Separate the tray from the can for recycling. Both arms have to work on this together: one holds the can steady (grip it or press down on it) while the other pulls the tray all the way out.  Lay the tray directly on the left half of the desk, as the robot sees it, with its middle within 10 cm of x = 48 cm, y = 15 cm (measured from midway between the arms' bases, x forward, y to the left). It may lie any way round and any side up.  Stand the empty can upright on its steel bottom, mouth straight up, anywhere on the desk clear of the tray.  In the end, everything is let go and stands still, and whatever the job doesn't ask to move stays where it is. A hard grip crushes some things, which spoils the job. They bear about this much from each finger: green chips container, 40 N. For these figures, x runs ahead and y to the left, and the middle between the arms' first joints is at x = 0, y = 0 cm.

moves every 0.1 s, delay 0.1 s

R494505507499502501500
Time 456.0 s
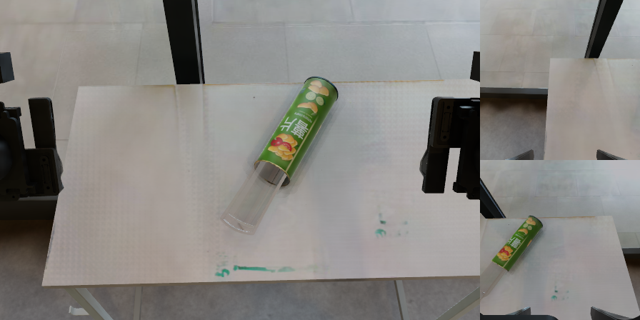C559 R561631324498567574600501501073 L435631323497567574600500505074

R488511514497504502500
R479521524494508503500
R475531530491511504500
R471538535490514505500
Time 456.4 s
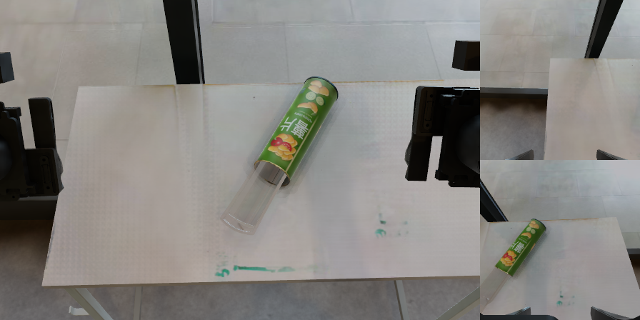C559 R556633329499568573600503499073 L435631323497567574600500505074

R470538538490517506500
R469537540491518506500
R468537540491519506500
R468538540491519506500
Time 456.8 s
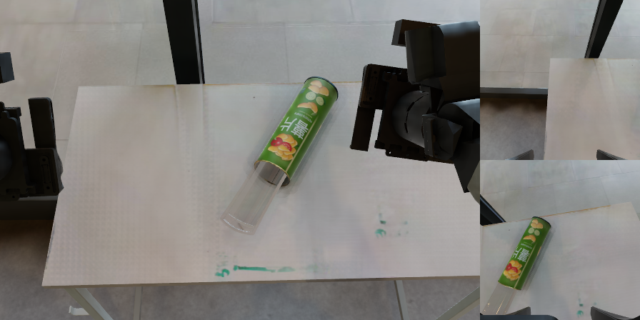C559 R546643342504575566599507486073 L435631323497567574600500505074

R468539539490518506500
R468541538490518506500
R467542538490518506500
R469539534491516505500
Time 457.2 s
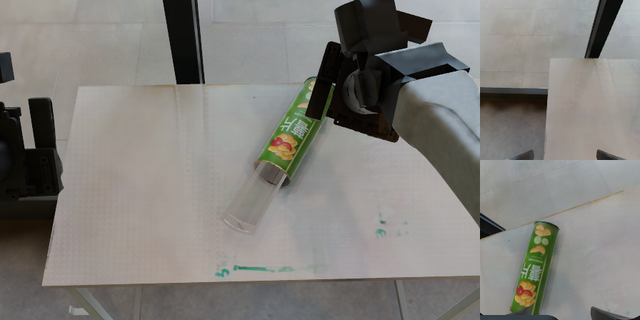C559 R535654356509581558595511470073 L435631323497567574600500505074

R472536530492515505500
R479529522494512504500
R485524517495510503500
R492519508496507501500
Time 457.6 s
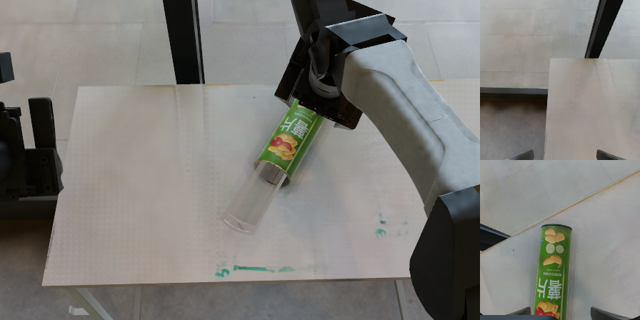C559 R526661366511585551590513458073 L435631323497567574600500505074

R496517503497504500500
R498517498496502499500
R499517497496501498500
R499517497496501498500
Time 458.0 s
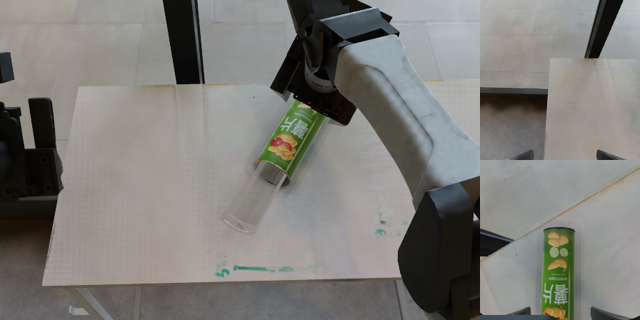C559 R525662369512585551588515455073 L435631323497567574600500505074

R499518496496501498500
R499518496496501498500
R499518496496501498500
R499518496496501498500
R499518496496501498500
R499518496496501498500
R499518496495500498500
R500517496496500498500
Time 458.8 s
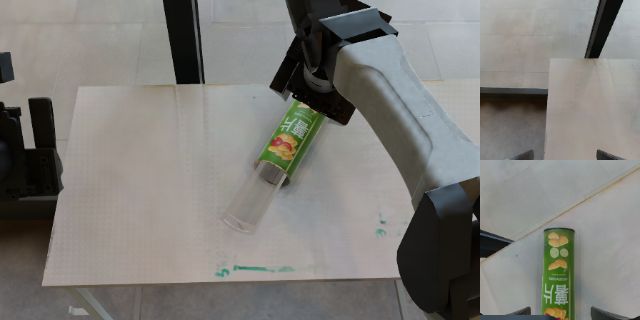C559 R525662369512585551588514454073 L435631323497567574600500505074

R500514497496500499500
R501508498
R501507499
R500507498
R501507499
R501506499
R500506499
R500506499
R500505499
R500505499
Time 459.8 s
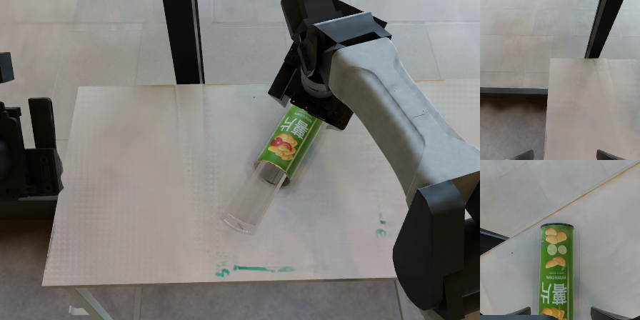C559 R525665368513587548588512454073 L435631323497567574600500505074

R500505499
R500505499
R500505499
R500505499
R500505499
R500505499
R500505499
R500505499
R500504500
R500502500
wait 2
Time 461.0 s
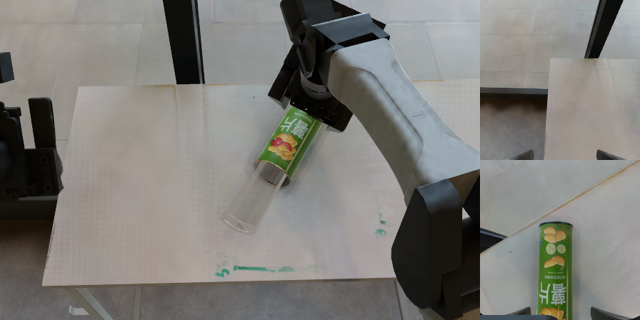C559 R525666368514587547588512454073 L435631323497567574600500505074

hold
hold
hold
R498510503
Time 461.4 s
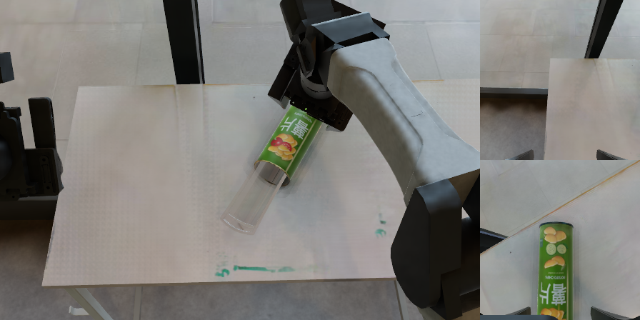C559 R525666368513587547588512454073 L435631323497567574600500505074

R496518505
R493529508
R492537507500501500500
R493543503
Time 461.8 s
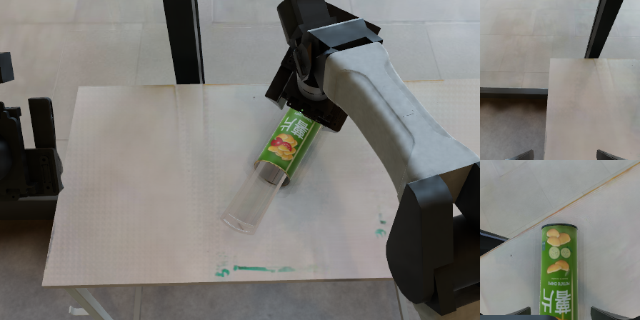C559 R523671372513586550587514454073 L435631323497567574600500505074

R495548498497501499500
R498546494496501498500
R500541493496501498500
R500532493496500498500
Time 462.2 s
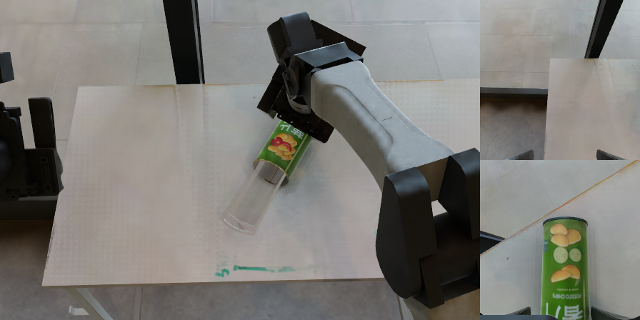C559 R521681373513586550587515453073 L435631323497567574600500505074

R500526494497500498500
R501519494
R502514494
R503512493497500498500
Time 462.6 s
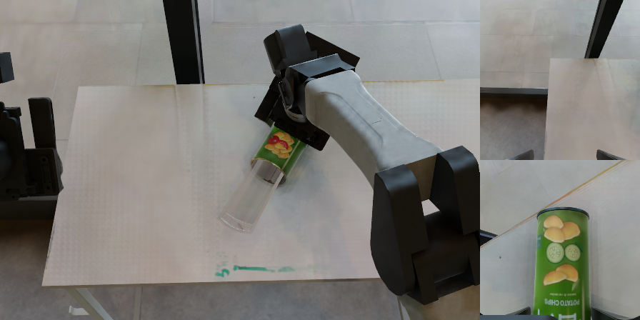C559 R520686373513586549587514453073 L435631323497567574600500505074

R503511493
R502511494
R502510494
R502509494
R502508494
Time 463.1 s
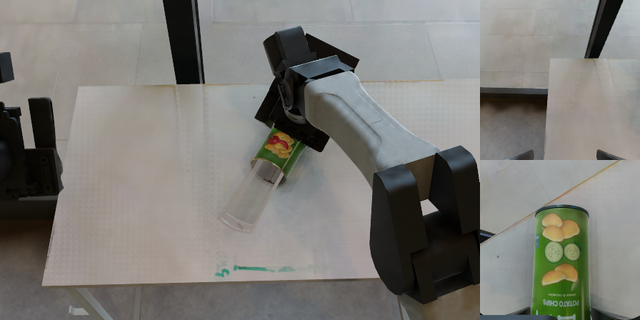C559 R520687373513586549587513453073 L435631323497567574600500505074

R502507494
R502507494
R502507494
R502507494
R502507494
R502506496
R502503498
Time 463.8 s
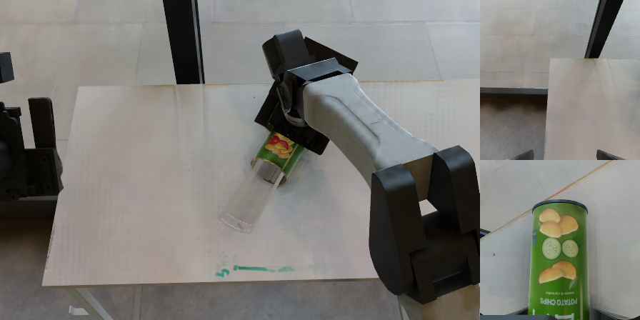C559 R521689372514587548587512453073 L435631323497567574600500505074

hold
hold
hold
hold
hold
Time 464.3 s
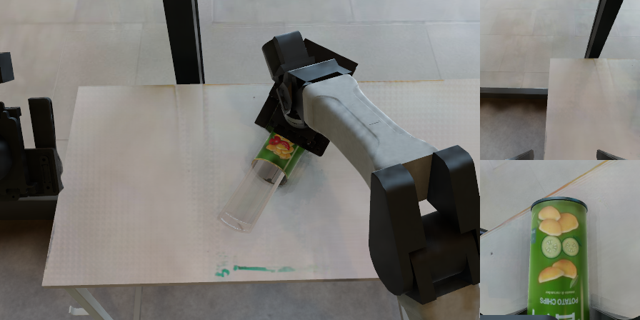C559 R521689371514587547587511453073 L435631323497567574600500505074

hold
hold
hold
R500499501501500500493
R500499501501500500493
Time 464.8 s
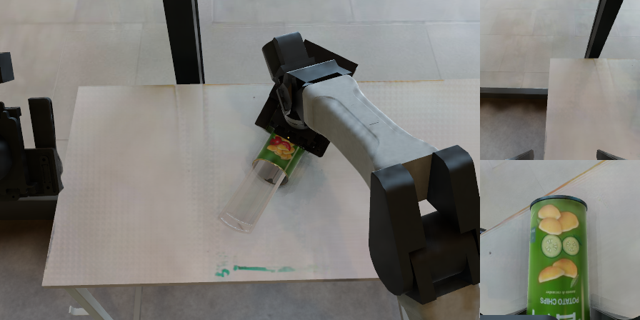C559 R521689371514587547587511453071 L435631323497567574600500505074

R500499500500500500485
R500498500500500500493
R501498500500500500485
R501498500500500500493
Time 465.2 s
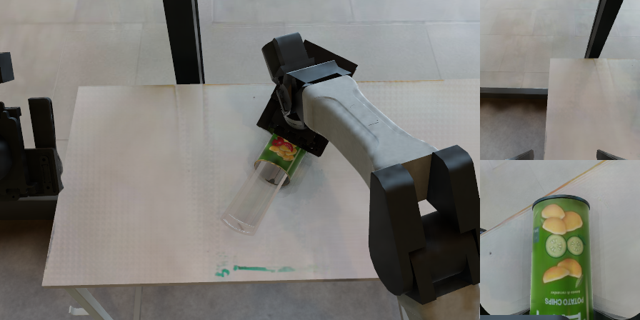C559 R521690371514587547587511453066 L435631323497567574600500505074

R501498500500500500493
R500489500499500501493 L510506499500504500500
R500481500498500502490 L520512499499509500500
R503468498497500503490 L536523496498516501500
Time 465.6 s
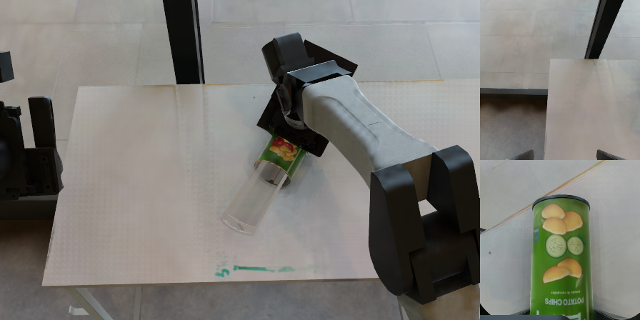C559 R521689370515588545587510452066 L436630324497566575600500504074

R502456501499501505490 L548536492495521501500
R512458495502507506490 L557545490494525501500
R523462489505514506490 L560546490494527501500
R526471486505518505490 L562547489494529501500
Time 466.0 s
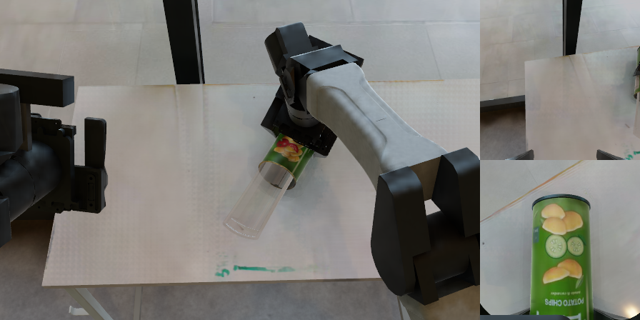C559 R524685365516591538586505450066 L450637323512566574599500484074

R521474493506519504490 L562548488493529502500
R511479503508516504490 L562553488492530503500
R506484505507513503490 L561557486491530503500
R504483506507509503490 L554554486491527503500
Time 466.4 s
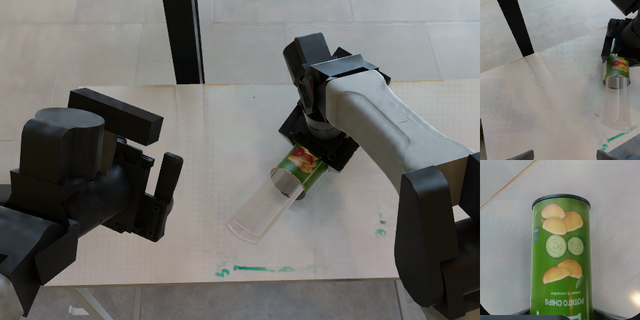C559 R529685359521592534576506436066 L472648322535566566588501453074

R503479508507506502490 L548549485491524504500
R502477508506504502490 L536540486493519503500
R501475508506503502490 L527534487494515503500
R501475508506502502490 L515526489495510502500
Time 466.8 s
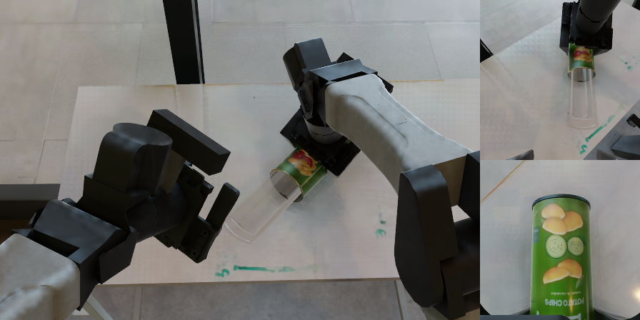C559 R530686359523591534574506433066 L484656320545569557578501437074

R501475508506502502490 L508523489495507502500
R501475508506502502490 L504521490495505502500
R501475508506502502490 L503521489494504503500
R501475508506501502490 L502521489494504503500
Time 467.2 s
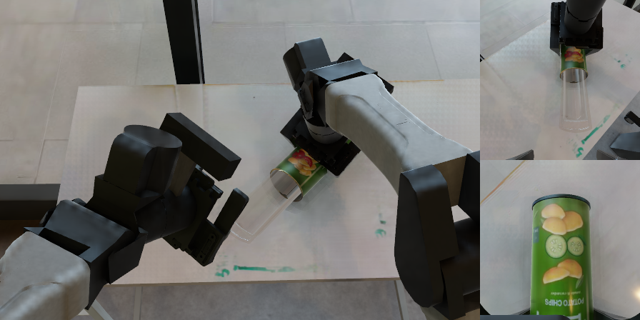C559 R530686359523591534573507432066 L487657320548569555575501434074

R501475508506501502490 L502521490494503502500
R501475507506501502490 L502520490494503502500
R501475507506501502490 L502520490494503502500
R500475507506501502490 L502520490494503502500
R501475507506501502490 L502520490494503502500
R501475507506501502490 L502520490494503502500
R501475507506501502490 L502518490495503502500
R501476507506501502490 L501512493497502502500
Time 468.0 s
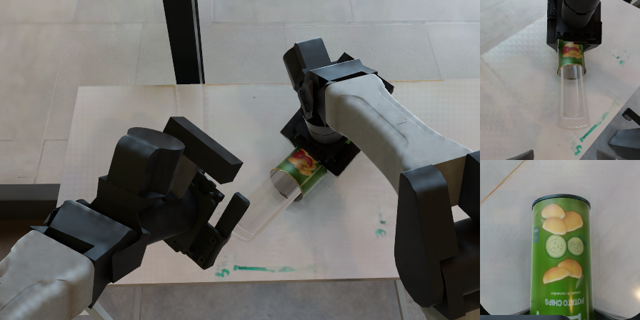C559 R530686360523591534573507432066 L487660319548571552574500433074

R501475507506501502490 L501505496
R501478507505501502490 L500502498
R501482506504501502490 L500502498
R501484506504501502490 L500502498
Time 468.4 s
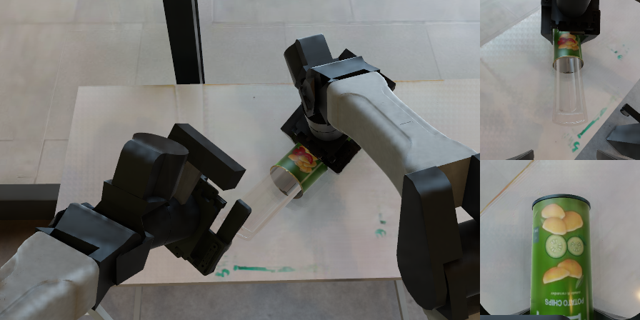C559 R530684360523591535573508433066 L487662318548572551573499432074

R501484506504501502490 L500502498
R501484506504501502490 L500502499
R501484506504501502490 L499502499
R501484506504501501490 L499502499
R501484505504501501490 L499502499
R501487505503501501490 L499502499
R501490504 L499502499
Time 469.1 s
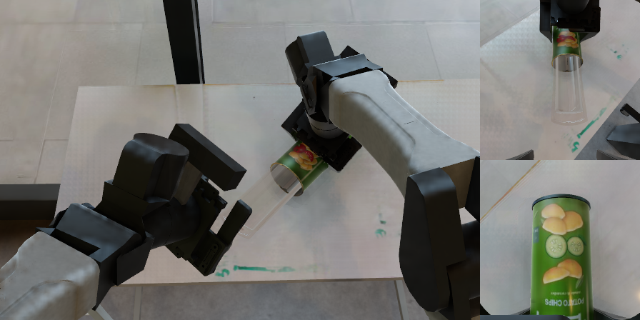C559 R530682360522590537573509432066 L487662317548572551573499432074

R501492504 L499502499
R501493504 L499502499
R501493504
R501493504
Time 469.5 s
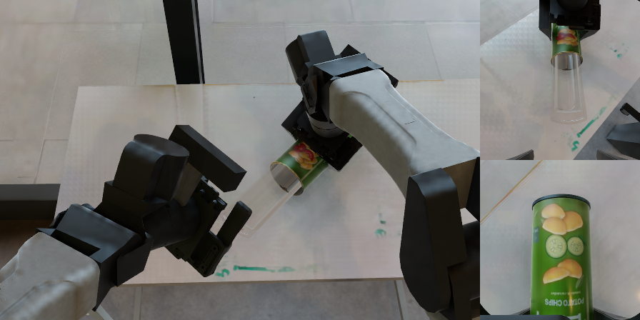C559 R530682360522590537573510432066 L487662317548572550573499432074

R501492504
R501493504
R501493504
R501493504
R501493504
R501493504
R500493504
R500493503
R499493503
R499493503
R499493503
R499493503
R499493503 L505509504
R499493503 L509518508
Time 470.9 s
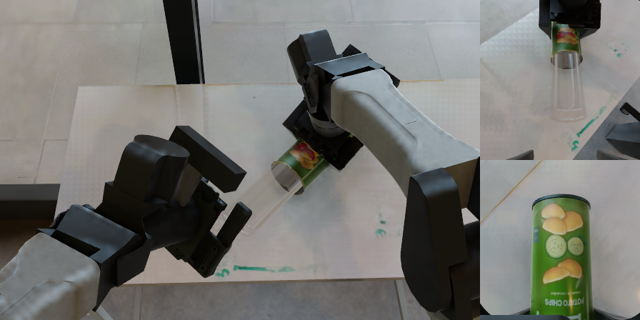C559 R530681361522590537573510432066 L488663317548572550573499431074

R499493503 L515529513
R499494503 L517535515
R499495502 L521528521
R500498501 L524520526498497499500
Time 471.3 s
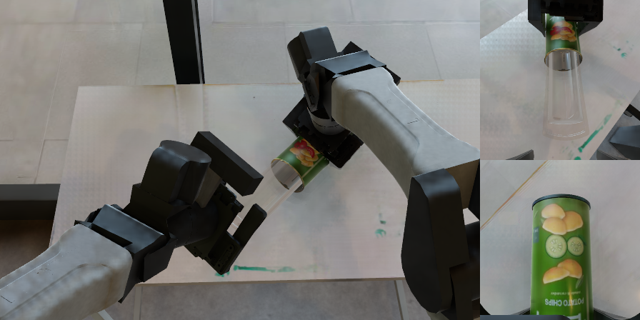C559 R530680361522590538573511432066 L493674321548573548571500430074

L526504532501496498500
L528488537504497496500
L523482533505497495500
L519485527504497496500
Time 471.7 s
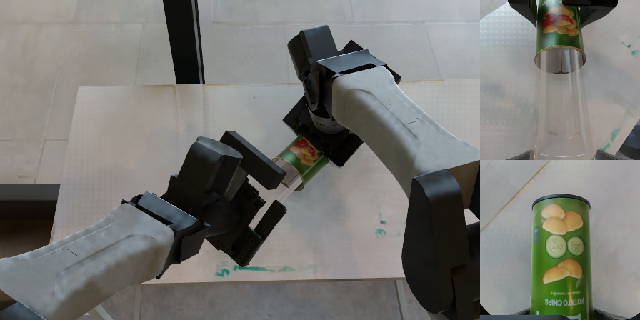C559 R530680361522590538573511432066 L499679327546575547571500430074

L512490517502497497500
L509491512502498497500
L506490510502498497500
L506489510502498497500
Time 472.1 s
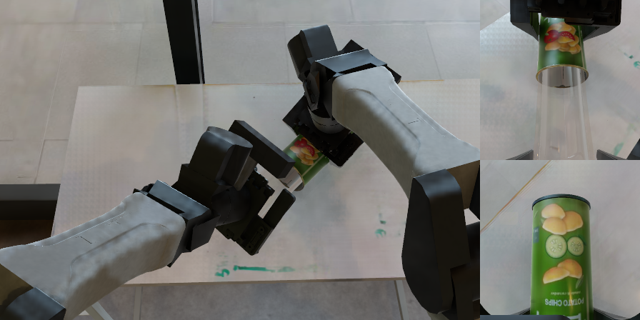C559 R530679361522590538573511432066 L502678330547574548572500430074

L506489510502498497500
L506489510502498497500
L506489510502498497500
L506489510502498497500
L505491508502498498500
L502495505
L501499502
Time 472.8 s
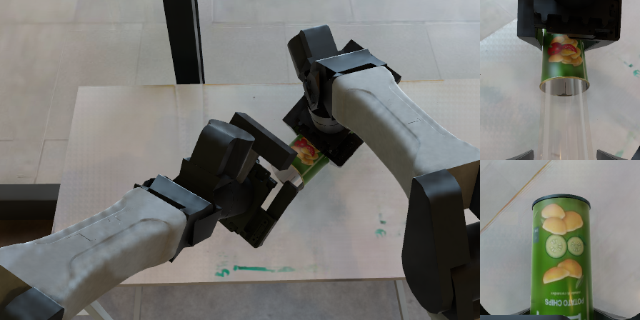C559 R530679361522590538573511432066 L503676332547572550573500432074

hold
hold
L501500501500500499495
L501500501500500499495
L501500501500500499490
